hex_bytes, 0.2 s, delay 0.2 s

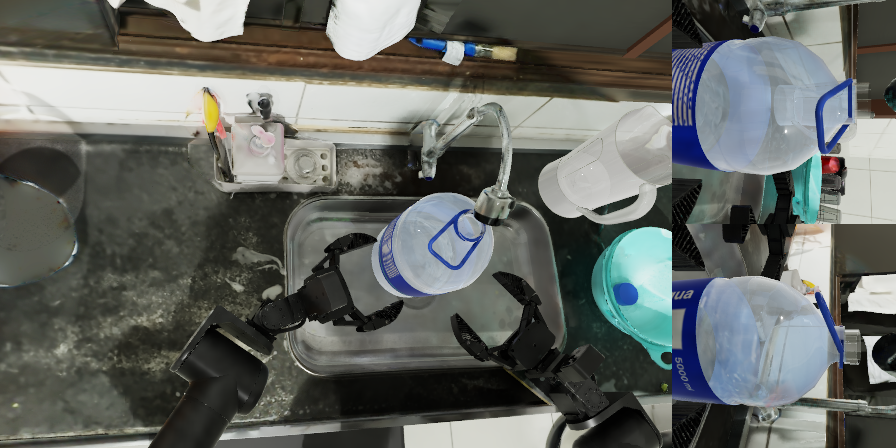R 391 777 104, -66 13 74, 75 -1 67, 105. L 251 781 135, 90 22 38, 39 1 -92, 105. Camera 865, 18 95 26, 98 -19 0

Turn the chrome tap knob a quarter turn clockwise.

7FF8037E78008008000008088007E2800800800000
